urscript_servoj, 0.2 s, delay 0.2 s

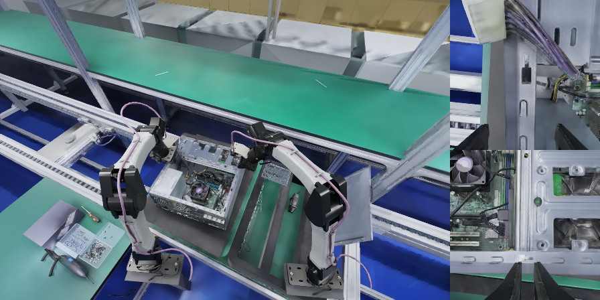R joints 31 116 110 -61 -21 -40, 374 -10 207, 12 50 -86, 97 -25 -1, 9. L joints 4 107 95 -65 5 17, 403 327 172, 23 -6 -97, -24 -97 1, 51. Camera -117 29 890, 64 4 -77, 7 -100 1
servoj([0.5485, 2.0233, 1.9153, -1.0635, -0.3701, -0.6943]) # right
rq_move(229) # right
servoj([0.0769, 1.8619, 1.6520, -1.1300, 0.0822, 0.3052]) # left
rq_move(111) # left

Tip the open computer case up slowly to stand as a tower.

rq_move(231) # right
servoj([0.0740, 1.8905, 1.6191, -1.0694, 0.0797, 0.3017]) # left
rq_move(108) # left
